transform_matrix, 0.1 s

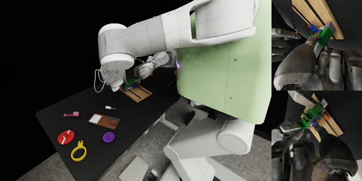R 428 11 118, 72 -4 -69, -14 -99 -9, 28, tips -46 -78 197, -43 -113 197, -24 -79 96, -4 -83 91, 16 -88 80. L 503 69 87, -8 -54 -84, 99 -12 -1, 30, tips -44 75 197, -44 115 197, -25 76 99, -5 79 94, 14 82 85. Camera -67 610 564, 53 -62 -57, -76 -65 0
right matrix: 0.675 -0.142 0.724 0.428 -0.160 -0.986 -0.045 0.011 0.720 -0.085 -0.689 0.118; gripper: 0.028; thumb: -0.046 -0.078 0.197; index: -0.043 -0.113 0.197; middle: -0.024 -0.079 0.096; ring: -0.004 -0.083 0.091; little: 0.016 -0.088 0.080
left matrix: 0.095 0.992 -0.077 0.503 0.832 -0.122 -0.542 0.069 -0.547 -0.012 -0.837 0.087; gripper: 0.030; thumb: -0.044 0.075 0.197; index: -0.044 0.115 0.197; middle: -0.025 0.076 0.099; ring: -0.005 0.079 0.094; little: 0.014 0.082 0.085

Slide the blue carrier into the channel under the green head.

right matrix: 0.675 -0.141 0.724 0.428 -0.159 -0.986 -0.044 0.011 0.720 -0.086 -0.689 0.118; gripper: 0.030; index: -0.043 -0.112 0.197
left matrix: 0.096 0.993 -0.073 0.503 0.830 -0.120 -0.545 0.067 -0.550 -0.008 -0.835 0.085; gripper: 0.000; thumb: -0.045 0.075 0.197
